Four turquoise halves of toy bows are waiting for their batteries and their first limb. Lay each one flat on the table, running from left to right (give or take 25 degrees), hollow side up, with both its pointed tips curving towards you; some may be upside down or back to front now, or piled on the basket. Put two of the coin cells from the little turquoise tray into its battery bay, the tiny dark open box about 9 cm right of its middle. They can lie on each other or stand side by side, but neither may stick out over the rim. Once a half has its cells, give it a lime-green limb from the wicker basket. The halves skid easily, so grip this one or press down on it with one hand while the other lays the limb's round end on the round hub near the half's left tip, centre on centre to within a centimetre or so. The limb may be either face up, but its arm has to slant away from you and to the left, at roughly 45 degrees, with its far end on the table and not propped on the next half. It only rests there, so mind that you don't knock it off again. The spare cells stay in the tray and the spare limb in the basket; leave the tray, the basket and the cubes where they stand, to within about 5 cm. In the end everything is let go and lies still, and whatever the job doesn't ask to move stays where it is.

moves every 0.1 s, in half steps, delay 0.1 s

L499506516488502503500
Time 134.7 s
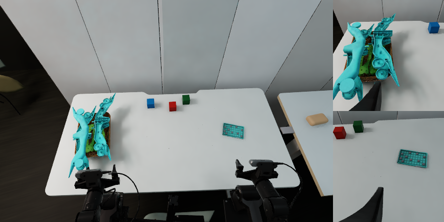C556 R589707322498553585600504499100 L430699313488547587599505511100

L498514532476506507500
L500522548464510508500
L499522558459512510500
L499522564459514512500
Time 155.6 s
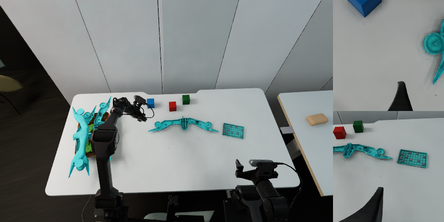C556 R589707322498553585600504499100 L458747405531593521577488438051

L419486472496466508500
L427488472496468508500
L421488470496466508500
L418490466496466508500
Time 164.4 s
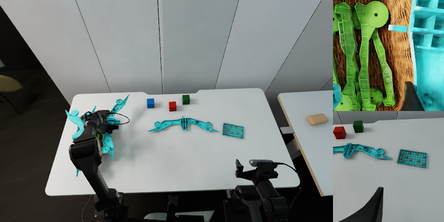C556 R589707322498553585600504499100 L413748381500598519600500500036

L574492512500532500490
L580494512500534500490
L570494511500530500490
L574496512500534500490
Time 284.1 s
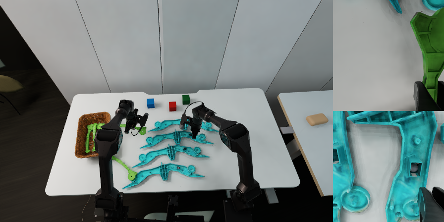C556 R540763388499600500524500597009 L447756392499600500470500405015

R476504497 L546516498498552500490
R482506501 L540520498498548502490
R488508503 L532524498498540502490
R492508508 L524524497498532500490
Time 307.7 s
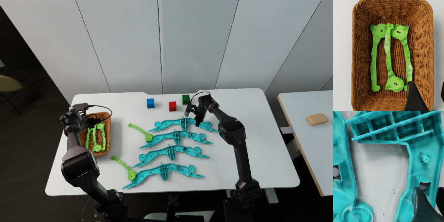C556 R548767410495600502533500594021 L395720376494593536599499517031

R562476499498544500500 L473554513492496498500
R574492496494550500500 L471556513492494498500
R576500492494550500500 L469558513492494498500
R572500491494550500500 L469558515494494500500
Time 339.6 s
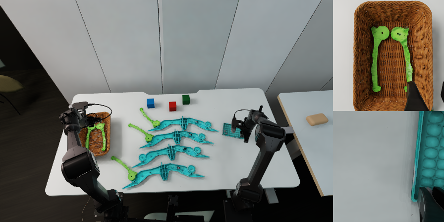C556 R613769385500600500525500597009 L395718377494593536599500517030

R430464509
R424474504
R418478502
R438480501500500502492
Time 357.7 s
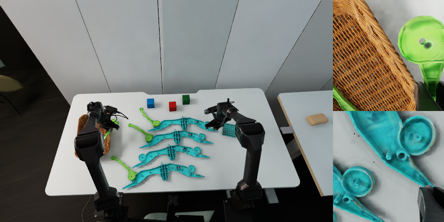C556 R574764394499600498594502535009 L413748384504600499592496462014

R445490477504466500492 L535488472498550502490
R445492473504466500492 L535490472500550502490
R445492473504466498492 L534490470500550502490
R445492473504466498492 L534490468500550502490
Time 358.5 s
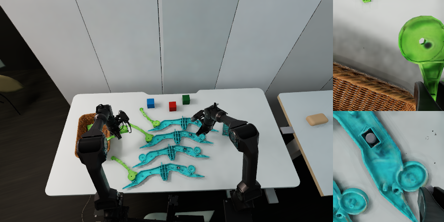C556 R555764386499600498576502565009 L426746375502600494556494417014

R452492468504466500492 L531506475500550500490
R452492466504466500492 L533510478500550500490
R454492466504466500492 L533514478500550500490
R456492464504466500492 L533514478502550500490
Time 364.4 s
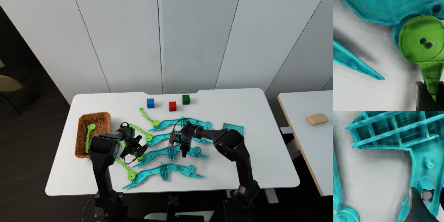C556 R524769363499600500519500598030 L446768356496600493444492418014

R500516498
R500516496
R500516496
R500516496
R500516496
R500516496
R500516496
R500516496
R500516496 L500504502
R500516496 L500508502
R500516496 L500510502
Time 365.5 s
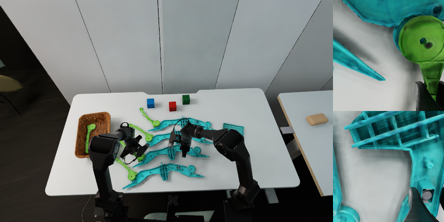C556 R524769363499600500519500598030 L447768356496600493444492417014

R500516496 L498510502
R500516496 L498510500
R500516496 L498512500
R500516496 L498514500
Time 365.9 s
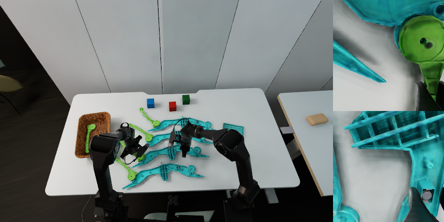C556 R524769363499600500519500598030 L447769356497600493444493417014

R500516496 L500500500
R500516496
R500516496
R500516496
R500516496 L500502502502500500518
R500516496 L500502502502500500518
R500516496 L500502502502500500514
R500516496
R500516496 L498478498
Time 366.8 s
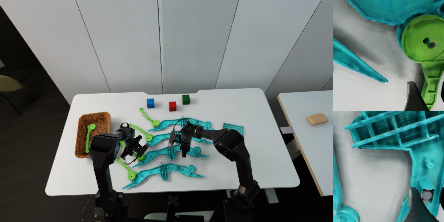C556 R524769363499600500519500598030 L447769357497600494444493417030

R500516496 L498458498
R500498498 L486428491498498502500
R500480498 L475406487
R512452497500500500500 L445400477500494508500
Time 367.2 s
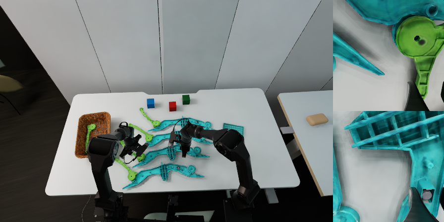C556 R524768363499600500519500598030 L446764356497600494445493417030

R524428495 L418402466499494512500
R555412491 L406410459499494514500
R585414482 L402418451497494516500
R589434478 L428442460495496512500
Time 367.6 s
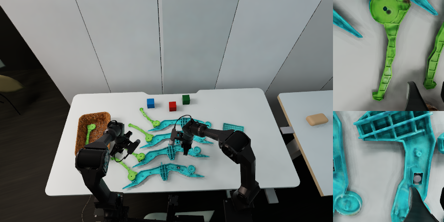C556 R527758364498600502519498598030 L434749352492600494450491414030

R573452479 L453460472496498508500
R553466483 L471476481498500506500
R541474484 L481480487
R535478486 L485482489
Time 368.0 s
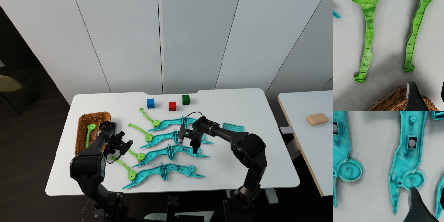C556 R537750362499600502519498598030 L427743348489599493452489413030

R527484487 L486486489
R523486487 L490488492
R521488485 L494490492
R523486485 L496492492
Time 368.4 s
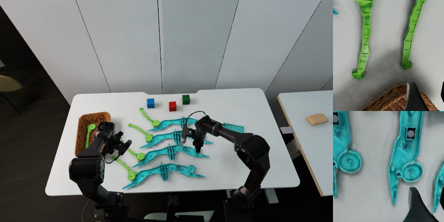C556 R540748362499600502518498598030 L425742348488599493453489413030

R525486485 L496492494
R525486487 L496492494
R519490487 L496494494
R513492487 L498496496
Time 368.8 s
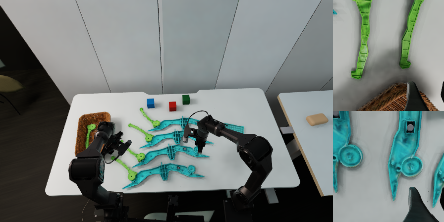C556 R542747362499600503518498598030 L425741347488599493452488413030

R509496486
R509496486
R509496488
R509496488
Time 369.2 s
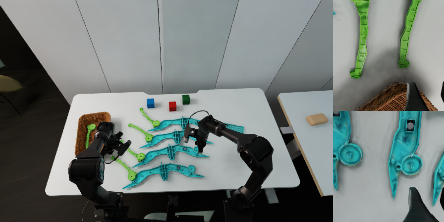C556 R543746361499600502518498598030 L425741347487599493452488413030

R506496490
R504498494
hold
hold
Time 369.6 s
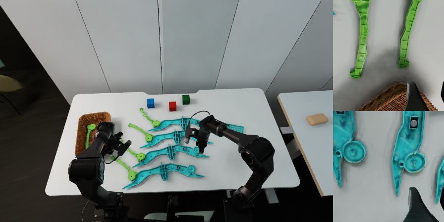C556 R544746360499600501519499598030 L425741347487599493452488413030

hold
hold
hold
hold
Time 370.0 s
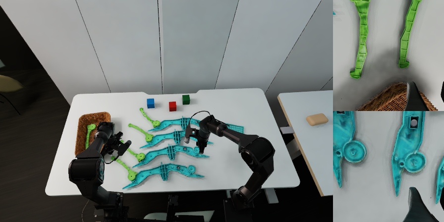C556 R544746360499600501519500598030 L425741347487599493452488413030

hold
hold
hold
hold
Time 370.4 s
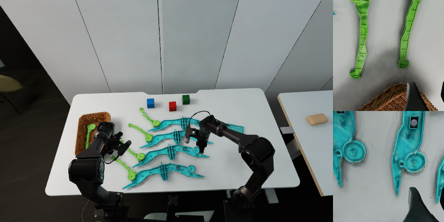C556 R544746360499600501519500598030 L425741347487599493452488413030

hold
hold
hold
hold
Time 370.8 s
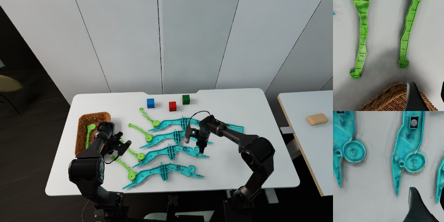C556 R544746360499600501519500598030 L425741347487599493452488413030

done
